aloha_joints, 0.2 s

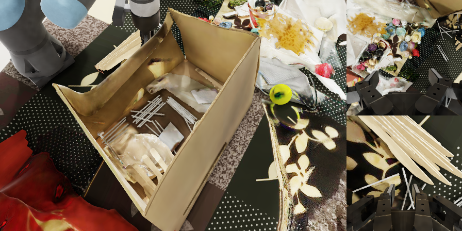R joints -157 -90 147 -147 -90 -196, 231 -6 32, -1 0 -100, -63 78 0, 31. L joints -203 -118 115 -90 -90 19, 330 254 330, 2 -2 -100, -66 -75 0, 85. Camera 638 -353 615, -30 34 -89, 75 66 0
[-3.542, -2.052, 2.015, -1.563, -1.576, 0.324, 1.00, -2.738, -1.579, 2.574, -2.561, -1.571, -3.419, 0.36]

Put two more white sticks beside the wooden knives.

[-3.542, -2.052, 2.015, -1.563, -1.576, 0.324, 1.00, -2.735, -1.556, 2.579, -2.588, -1.571, -3.416, 0.36]
